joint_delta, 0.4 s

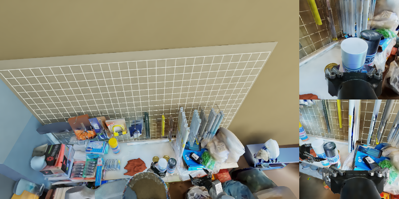R joints -110 77 72 137 17 -32 -39, 306 -323 198, 79 23 -56, 29 -96 1, 104. L joints 19 -55 57 -113 -56 22 -36, 402 -114 93, 58 -59 -57, -74 -66 -7, 86. Camera -55 -17 1283, 70 -3 -71, -8 -100 -3

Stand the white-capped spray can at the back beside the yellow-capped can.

L500498502500503501496459
